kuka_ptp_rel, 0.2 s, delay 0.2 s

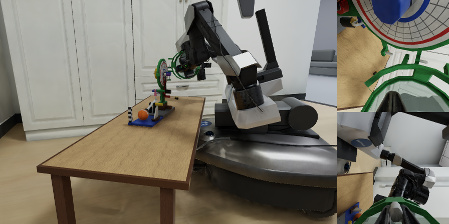R joints -6 125 -37 82 81 79, 170 -182 549, -6 100 -1, -3 0 100, 14. L joints -65 126 -49 -68 8 -90, 261 -132 522, 49 -81 -31, 37 -13 92, 0. Camera 76 1048 600, 21 -95 -25, -98 -21 0

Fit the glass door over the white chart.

R: PTP_REL {A1 0.14, A2 -0.16, A3 -0.15, A4 -0.20, A5 0.09, A6 0.55}
R: GRIP(0.0)
